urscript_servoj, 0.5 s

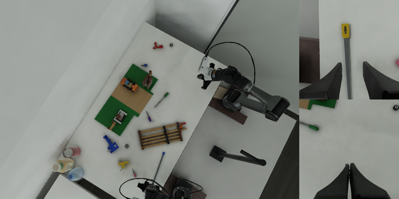R joints -10 56 -38 13 50 -26, 224 -300 159, 47 6 -88, 14 -99 1, 0. L joints 18 72 -30 -2 52 -79, 157 345 52, 0 0 -100, 99 14 0, 31. Camera 291 131 1440, 8 -14 -99, -86 -50 0
servoj([-0.1772, 0.9723, -0.6656, 0.2324, 0.8772, -0.4475]) # right
rq_move(255) # right
servoj([0.3091, 1.2611, -0.5193, -0.0418, 0.9040, -1.3855]) # left
rq_move(165) # left

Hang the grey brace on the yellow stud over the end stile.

servoj([-0.1758, 0.9661, -0.6639, 0.2364, 0.8767, -0.4540]) # right
servoj([0.3197, 1.2819, -0.4546, -0.0563, 0.8253, -1.3820]) # left
rq_move(207) # left
